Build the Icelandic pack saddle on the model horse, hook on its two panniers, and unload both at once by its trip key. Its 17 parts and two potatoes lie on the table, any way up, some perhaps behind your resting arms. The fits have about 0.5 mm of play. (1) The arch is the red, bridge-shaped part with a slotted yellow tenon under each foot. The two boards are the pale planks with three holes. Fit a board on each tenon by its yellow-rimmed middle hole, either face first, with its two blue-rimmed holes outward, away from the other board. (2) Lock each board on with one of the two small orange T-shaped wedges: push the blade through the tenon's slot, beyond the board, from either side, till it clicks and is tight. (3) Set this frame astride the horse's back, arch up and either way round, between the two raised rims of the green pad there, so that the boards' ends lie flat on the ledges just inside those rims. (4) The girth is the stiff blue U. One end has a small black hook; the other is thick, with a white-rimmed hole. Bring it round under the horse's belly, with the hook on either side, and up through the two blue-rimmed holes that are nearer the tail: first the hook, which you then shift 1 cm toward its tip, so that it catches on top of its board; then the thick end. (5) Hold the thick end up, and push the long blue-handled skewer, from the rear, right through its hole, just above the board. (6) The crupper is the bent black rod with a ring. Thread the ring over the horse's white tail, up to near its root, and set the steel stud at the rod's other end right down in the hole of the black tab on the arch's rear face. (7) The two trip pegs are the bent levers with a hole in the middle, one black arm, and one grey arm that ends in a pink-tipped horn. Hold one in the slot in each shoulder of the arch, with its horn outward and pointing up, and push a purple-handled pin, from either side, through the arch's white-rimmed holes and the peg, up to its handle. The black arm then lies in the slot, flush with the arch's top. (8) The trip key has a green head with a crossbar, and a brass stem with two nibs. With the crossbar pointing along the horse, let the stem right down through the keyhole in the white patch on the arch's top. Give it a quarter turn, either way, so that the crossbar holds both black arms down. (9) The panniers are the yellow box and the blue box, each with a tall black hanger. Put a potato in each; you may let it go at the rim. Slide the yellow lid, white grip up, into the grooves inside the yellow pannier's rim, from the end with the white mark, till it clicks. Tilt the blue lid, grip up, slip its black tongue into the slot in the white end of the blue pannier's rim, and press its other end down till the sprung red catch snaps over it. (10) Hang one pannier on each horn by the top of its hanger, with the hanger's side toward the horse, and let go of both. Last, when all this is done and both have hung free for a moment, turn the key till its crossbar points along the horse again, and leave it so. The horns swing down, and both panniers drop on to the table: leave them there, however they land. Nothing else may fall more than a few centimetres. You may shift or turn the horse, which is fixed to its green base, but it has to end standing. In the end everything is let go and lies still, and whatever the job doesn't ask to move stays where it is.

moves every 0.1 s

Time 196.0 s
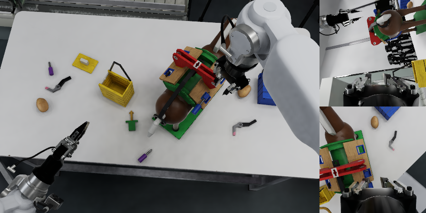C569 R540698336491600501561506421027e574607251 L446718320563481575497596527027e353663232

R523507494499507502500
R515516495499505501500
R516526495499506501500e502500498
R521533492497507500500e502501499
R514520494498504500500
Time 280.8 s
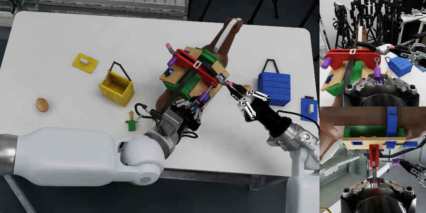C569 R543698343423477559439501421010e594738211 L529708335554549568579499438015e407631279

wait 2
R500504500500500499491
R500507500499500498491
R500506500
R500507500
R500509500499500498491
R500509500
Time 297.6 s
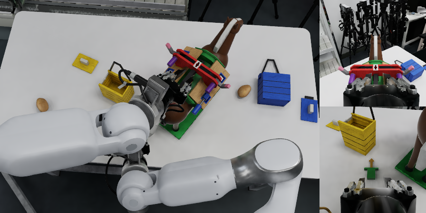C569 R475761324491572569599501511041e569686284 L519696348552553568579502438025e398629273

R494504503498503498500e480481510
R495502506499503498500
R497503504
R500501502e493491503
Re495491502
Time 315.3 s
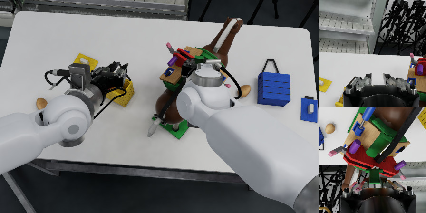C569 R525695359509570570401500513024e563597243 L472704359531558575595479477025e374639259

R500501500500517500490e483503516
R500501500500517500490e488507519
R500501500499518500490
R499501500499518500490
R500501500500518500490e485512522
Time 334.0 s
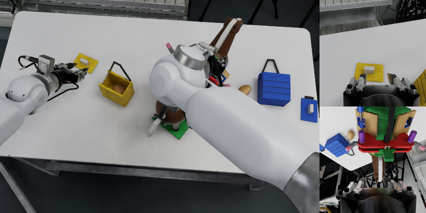C569 R536682356539570560418496558039e565601249 L427759385530570565592496461048e370666264

L490506507500502502500
L494505505500502501500
L493504505501502501500
L494504505501502501500
L493504504500502502500e504497505
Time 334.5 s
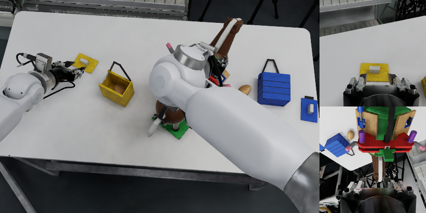C569 R536682356539570560418496558039e565601249 L424761388532570564591498458048e371666265

L495503504e504497504
L496500503
L498498502
hold
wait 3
L502505507
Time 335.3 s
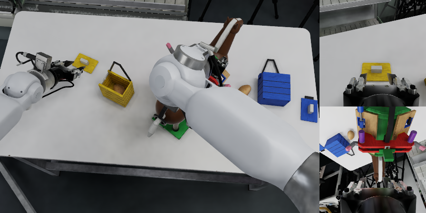C569 R536682356539570560418496558039e565601249 L423762389531570564590499457048e372666267

L504510512
L506513511
L502507506
L502506505
L502506506
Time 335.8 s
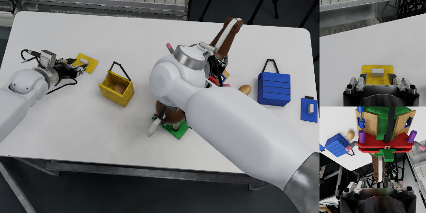C569 R536682356539570560418496558039e565601249 L425766393531570564590499457048e376668270

L504507506
L502506506
L502504505
L502505504
L503505504
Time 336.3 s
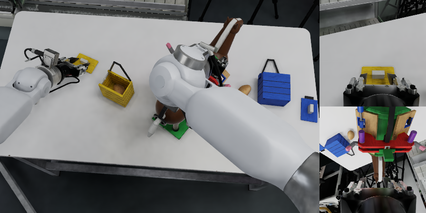C569 R536682356539570560418496558039e565601249 L426769396531570564590499457048e379670273

L503504503
L502502502500500499460
L501501501500500499460
L500501500500500500464
L500500500500500500471
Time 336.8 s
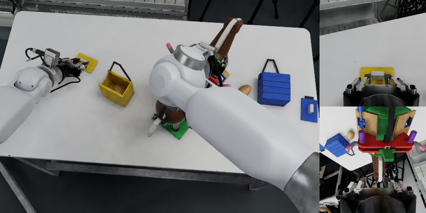C569 R536682356539570560418496558039e565601249 L427769396532570564590499457029e379671273

L501500500500500500471
L501500500500500500471
L501501500
L501501499
L500500499
hold
R485500499503494500461 L500492499
R470500498505488500461 L500484499
R470501495504488499473 L499481502
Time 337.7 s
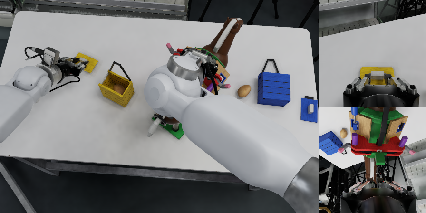C569 R528682356533567567413494549003e565601248 L427766396532570564590499457029e379669273

R471502494503488499493 L500480502
R467503493504487498500 L500479501
R471502492504489498500 L500481501
R471504488503489497500e501502503 L503479494500500498490
R469505485503488496500e501503503 L507477485499501496490
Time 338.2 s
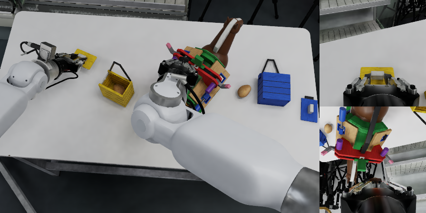C569 R513682353520561577404495529000e564600247 L428757394533570563590497456029e376665270

R472508484502489496500 L507477485499501496490
R474509484501489495500 L510477481498502494490
R474509484501489494500 L512476476497503492490
R473509483501489494500 L512474475496503491490e488484483
R484506489501493496500e500504506 L508483485498502495490e495486491
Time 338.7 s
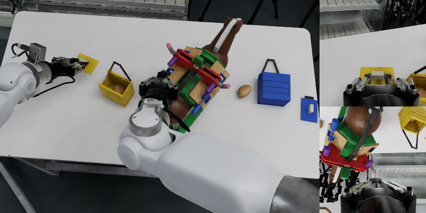C569 R500686345511557581401504511000e561599248 L433746384543569558587484454029e370660263

R482507488501493496500e501506509 L507491488499502498490
R476513484500490494500 L511494483498501497490
R474513483500489494500 L511493483498501496490
R476514483499489493500 L512501489
R475517482499489492500e491506512 L511510493e502496502
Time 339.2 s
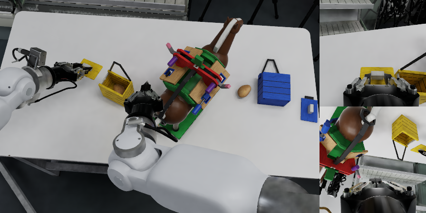C569 R488691339503556583401515494000e557600251 L437745377547568556586479453029e368658260

R477516484499490493500e494509515 L511512494e504496504
R478519484498490493500 L505507496
R476519483498489491500
R480518485498491492500
R481518487499491492500e491513518
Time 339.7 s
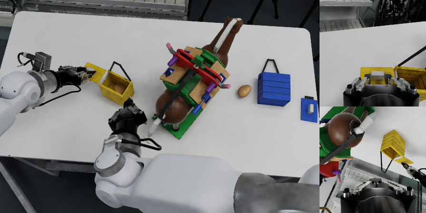C569 R477699332497558581407528476000e550603256 L439748376547569555585479452029e369657261

R478522485498489490500e491518523
R482522486497491492500
R483520489498492492500
R481524488498491490500e484517519
R485520490498493492500e491522523
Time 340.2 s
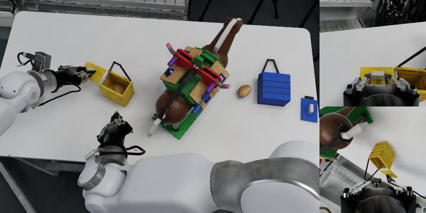C569 R468711325493562578419542460000e544610265 L439748376547568555585479452029e369657261

R486522491498493492500 Le502494501
R484526491499491489500 Le503493501
R489521493499493491500e489520517
R492519496499495492500e494525521
R490525495499494491500
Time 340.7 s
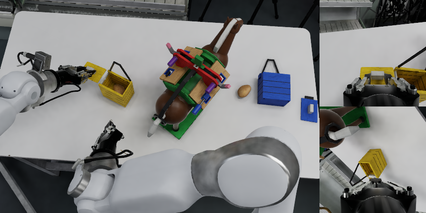C569 R462721322494565576433554449000e539621275 L439748376547568556585479452029e369656261

R488529494500492489500
R491530496499493489500
R492531497500493490500
R493531499501494490500
R497535501502493489500
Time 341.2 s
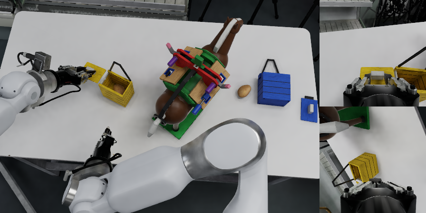C569 R458735321497564577453567442000e537649288 L439748376547568555586479452030e369655261

R498538504503493489500
R501526503502496493500
R504524508504497494500
R505526516508494492500
R508526510505496493500
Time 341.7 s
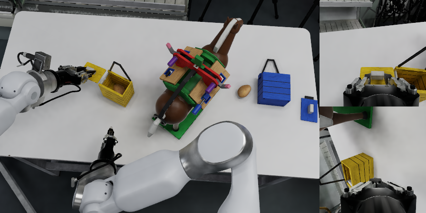C569 R459749325497558581469577444000e537667291 L439748376547568555586479452030e369655261

R509520512506496496500
R509518519509494497500
R516521520508495498500e500495500 Le502495501
R515516522508495499500e499491500 Le502495501
R514507525510494500500
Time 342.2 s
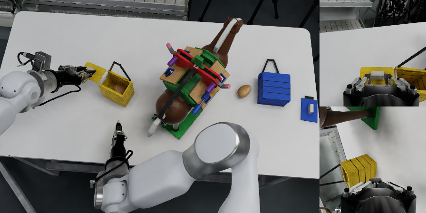C569 R463756335489545589477586454000e539668291 L439748376547568555585479452030e370654261

R516507525510495501500
R518505526510495502500
R518501527510494503500
R521492528512495502500e532514498
R521484525514497501500e533518497
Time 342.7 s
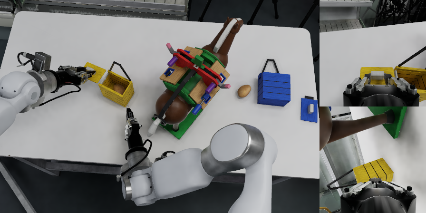C569 R471754347477525594478593470000e549671290 L439748376547569555586479452030e370654261

R518490517510499502500
R510490514508499501500
R508489515508499501500e516513497
R507489515508499501500e520517496
R509497511504501500500
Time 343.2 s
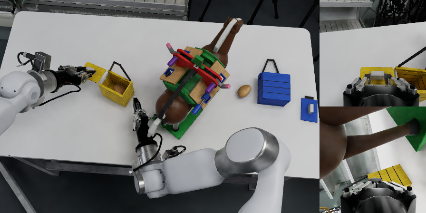C569 R476749354474510596477596484000e557677289 L439748376547568555586479452030e370654261

R499500507
R494502505e504513498
R493503504e505516497
R497505504
R495503504
